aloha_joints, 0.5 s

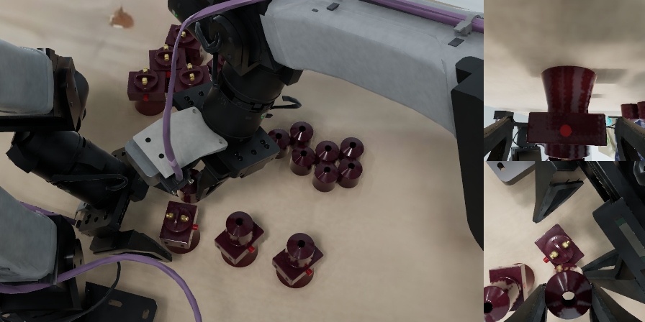R joints 55 111 83 -58 -27 -89, 155 121 112, -33 31 -89, 59 81 7, 28. L joints 16 82 21 -48 44 -67, 124 144 44, -2 -72 -69, 100 -1 -2, 74. Camera -117 2 711, 45 12 -89, 25 -97 0
[0.281, 1.428, 0.375, -0.831, 0.765, -1.164, 0.82, 0.952, 1.941, 1.447, -1.004, -0.471, -1.556, 0.31]

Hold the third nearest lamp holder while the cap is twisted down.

[0.270, 1.488, 0.403, -0.833, 0.765, -1.167, 0.33, 0.953, 1.941, 1.445, -1.004, -0.471, -1.554, 0.00]
